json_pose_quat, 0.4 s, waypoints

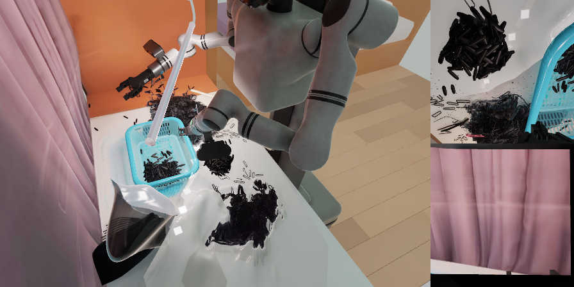R 417 -338 132, 92 23 -30, 24 -97 0, 62. L 251 -50 102, 4 -66 -75, 99 -7 12, 5. Camera 432 568 707, -29 -63 -72, -91 41 1
{"right": {"position": [0.417, -0.338, 0.132], "rotation": [0.072, -0.801, -0.099, -0.585], "gripper": 0.062}, "left": {"position": [0.251, -0.050, 0.102], "rotation": [0.276, 0.699, 0.624, -0.216], "gripper": 0.005}}

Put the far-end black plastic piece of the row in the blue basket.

{"left": {"position": [0.338, -0.067, 0.053], "rotation": [0.332, 0.671, 0.642, -0.167], "gripper": 0.000}}
